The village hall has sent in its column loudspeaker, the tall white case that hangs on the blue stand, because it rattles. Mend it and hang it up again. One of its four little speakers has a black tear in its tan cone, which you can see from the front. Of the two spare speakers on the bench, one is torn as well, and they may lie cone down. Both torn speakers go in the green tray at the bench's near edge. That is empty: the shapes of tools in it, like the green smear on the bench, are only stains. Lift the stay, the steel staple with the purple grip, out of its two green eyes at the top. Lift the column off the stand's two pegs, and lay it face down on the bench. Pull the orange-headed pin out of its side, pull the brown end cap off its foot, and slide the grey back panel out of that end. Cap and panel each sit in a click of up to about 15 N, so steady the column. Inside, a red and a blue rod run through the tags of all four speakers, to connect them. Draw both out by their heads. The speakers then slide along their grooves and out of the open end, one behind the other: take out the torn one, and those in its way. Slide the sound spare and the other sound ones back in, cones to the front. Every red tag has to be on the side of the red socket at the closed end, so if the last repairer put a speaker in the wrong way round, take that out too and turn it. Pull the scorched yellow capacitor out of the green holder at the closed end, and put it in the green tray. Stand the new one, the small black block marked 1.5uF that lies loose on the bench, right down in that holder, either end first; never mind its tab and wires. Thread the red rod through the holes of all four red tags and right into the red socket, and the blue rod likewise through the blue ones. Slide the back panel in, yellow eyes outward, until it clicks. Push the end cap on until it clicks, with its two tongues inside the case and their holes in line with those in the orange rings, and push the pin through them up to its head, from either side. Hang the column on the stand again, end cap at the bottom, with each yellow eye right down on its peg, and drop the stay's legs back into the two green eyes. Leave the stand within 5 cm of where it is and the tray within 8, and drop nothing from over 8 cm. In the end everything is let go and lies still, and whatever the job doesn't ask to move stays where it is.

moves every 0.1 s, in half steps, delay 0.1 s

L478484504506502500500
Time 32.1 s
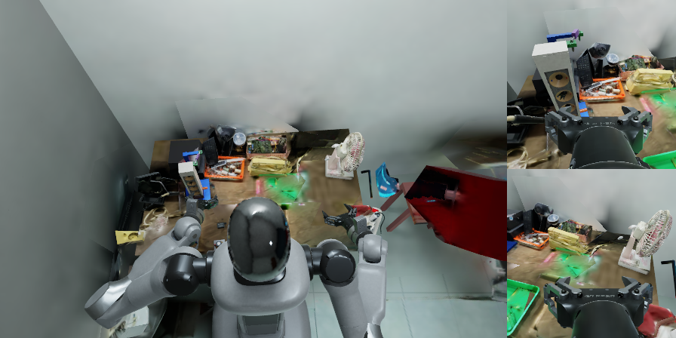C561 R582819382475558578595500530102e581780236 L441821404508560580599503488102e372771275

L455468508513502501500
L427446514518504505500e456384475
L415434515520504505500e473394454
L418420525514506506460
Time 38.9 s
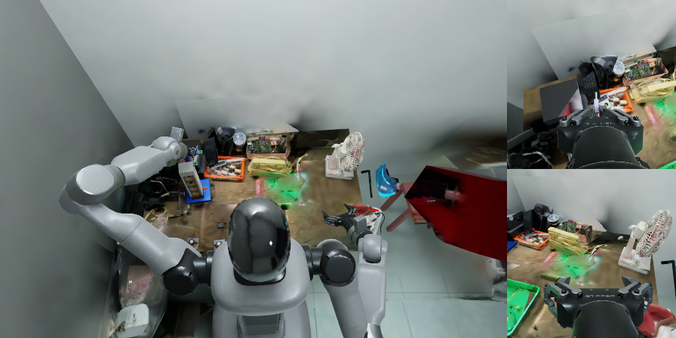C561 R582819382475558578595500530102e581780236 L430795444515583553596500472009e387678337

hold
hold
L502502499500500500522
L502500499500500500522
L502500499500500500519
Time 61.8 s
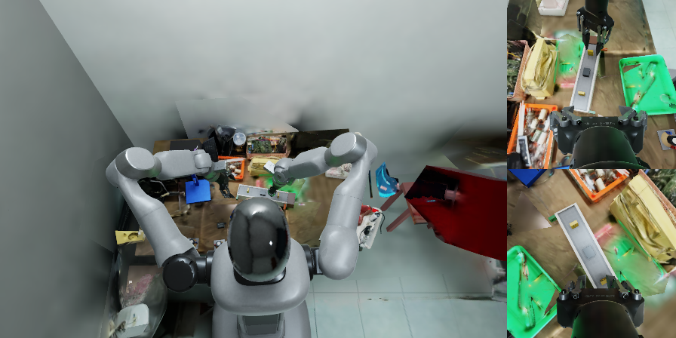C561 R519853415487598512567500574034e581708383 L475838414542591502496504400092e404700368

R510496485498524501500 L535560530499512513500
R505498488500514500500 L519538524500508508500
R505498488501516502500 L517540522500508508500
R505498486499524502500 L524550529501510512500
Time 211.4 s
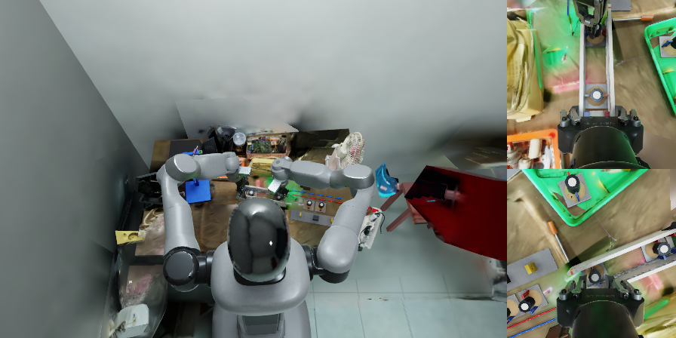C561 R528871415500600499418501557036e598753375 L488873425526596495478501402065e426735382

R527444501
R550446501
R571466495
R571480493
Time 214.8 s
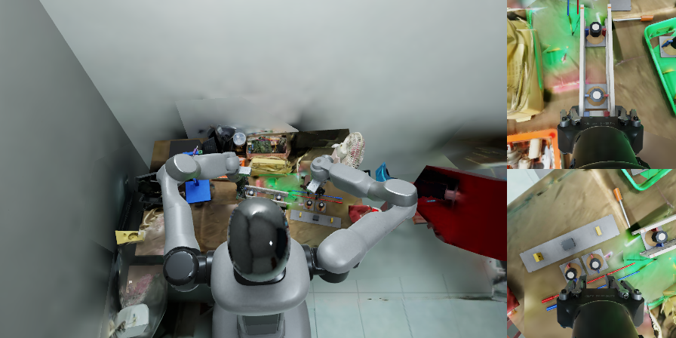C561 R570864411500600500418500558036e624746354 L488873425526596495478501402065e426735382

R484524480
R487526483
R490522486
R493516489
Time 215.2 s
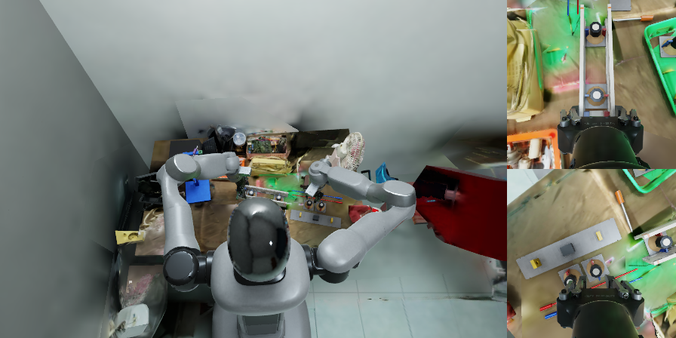C561 R568868408500600499418500558036e624748354 L488873425526596495478501402065e426735382

R495514495
R496514499
R498514499
R498514499
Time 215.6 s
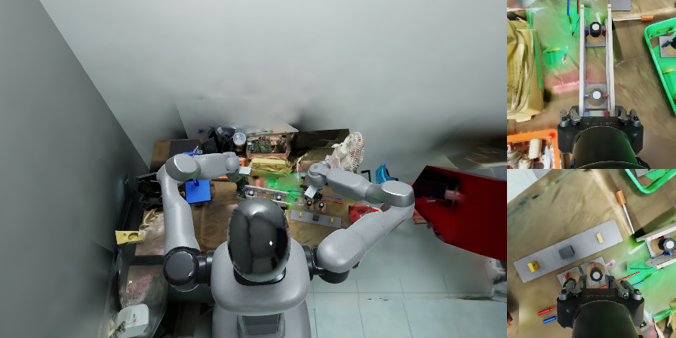C561 R568871407500600499418500557036e623749354 L488873425526596495478501402065e426735382

R498514499
R498512499
R498506499
hold
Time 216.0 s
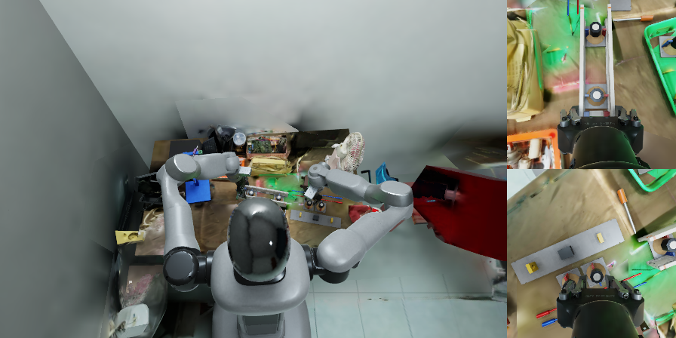C561 R568872407500600499418500557036e623750355 L488873425526596495478501402065e426735382

R498502501502498499464
R498502501502498499464
R498502499500500500473
R498502499500500500473
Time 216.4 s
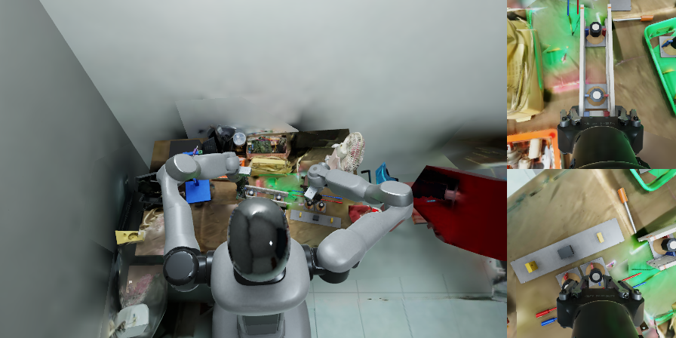C561 R568872408500600500418500557028e623750355 L488873425526596495478501402065e426735382

R498502499500500500473
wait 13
R494484502
R491468505
R465460516502508499490
R449464525506514500490
R451476520504508501490
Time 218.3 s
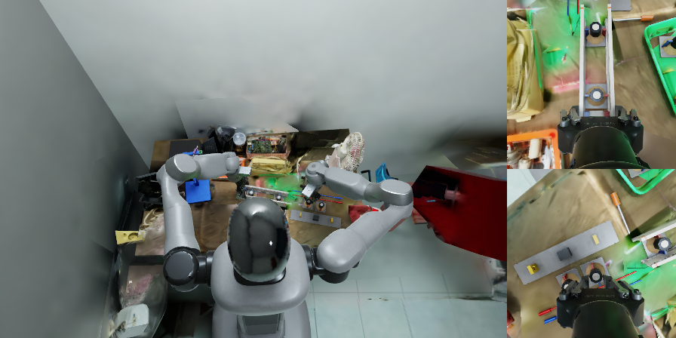C561 R562867409501600501421500562028e621749357 L488873425526596495478501402065e426735382

R461494509502506499490
R464506506502508499490
R461512500500508500490e482526511
R471510500500506500490e485524506
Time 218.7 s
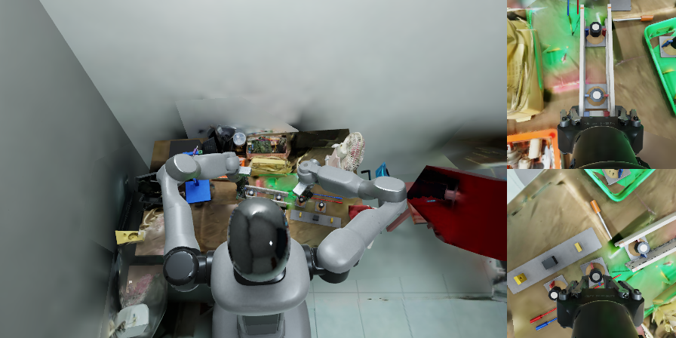C561 R555867410501600501425500566028e618751360 L488873425526596495478501402065e426735382

R475508501502504501490
R483506505
R483504505
R485504506500502500490
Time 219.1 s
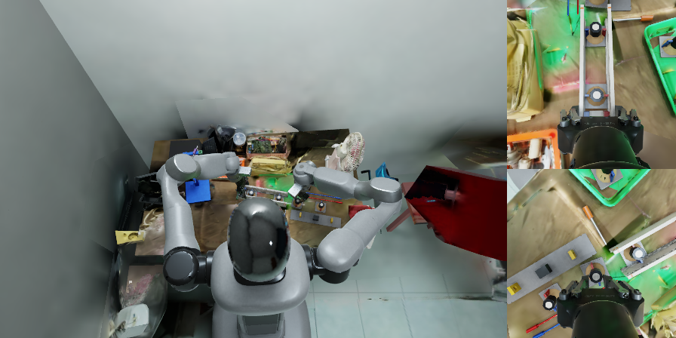C561 R551869409501600501426500567028e616754361 L488873425526596495478501402065e426735382

R487504506
R489504505
R487502506
R491502505
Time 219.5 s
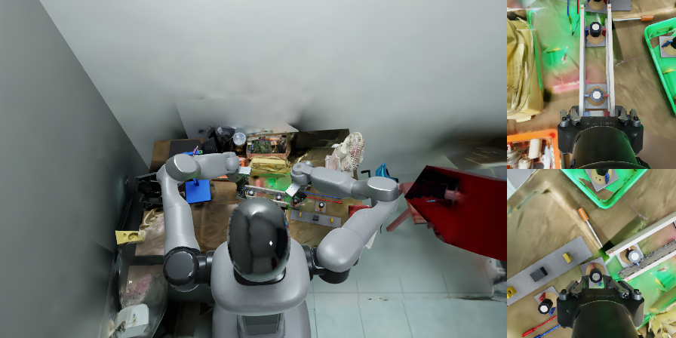C561 R549870410501600501427500568028e614755362 L488873425526596495478501402065e426735382

R495500504
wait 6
R498500501
R496500501
R495500504
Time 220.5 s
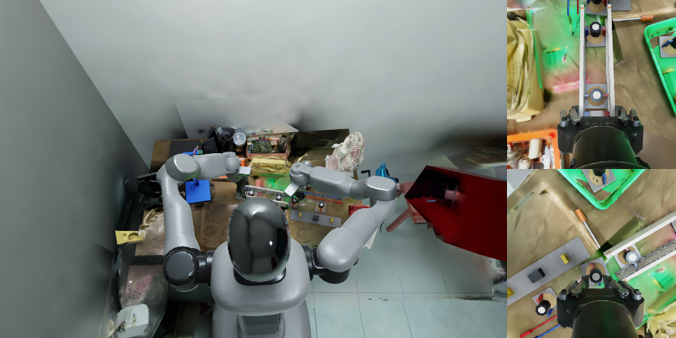C561 R548870410501600501427500568028e613756363 L488873425526596495478501402065e426735382

R493500504502502499490
R490500503
R488500501
R490502501
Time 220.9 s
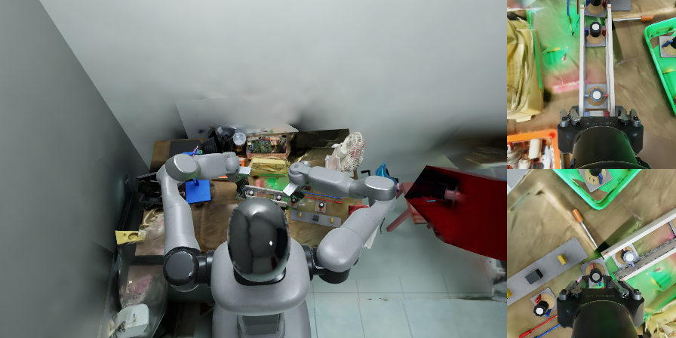C561 R546870411501600502427499569028e612756364 L488873425526596495478501402065e426735382

R496504499
R496504499
R496504499
R495504497500494500490
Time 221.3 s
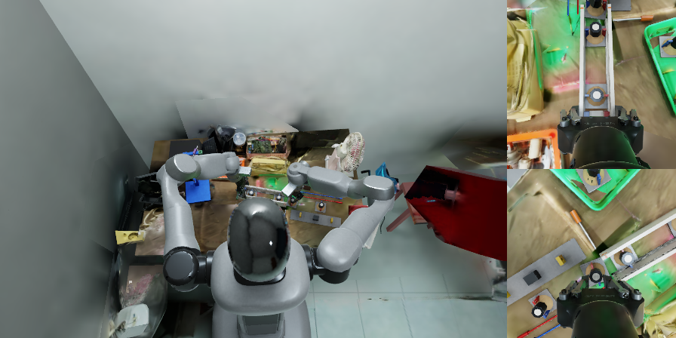C561 R546871411501600502427499569028e612756364 L488873425526596495478501402065e426735382

R495502497500490500490
R493502498500488500490
R492500500498488501490
R493498504500488500490
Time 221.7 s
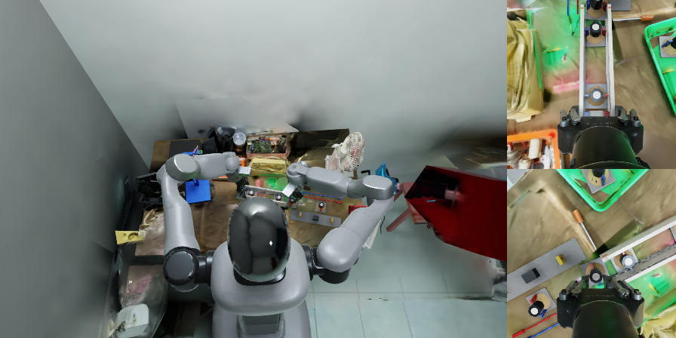C561 R545871411501600502423500563028e611756365 L488873425526596495478501402065e426735382

R493498504500488500490
R489498505499490502490
R486498508499492502490
R485498506
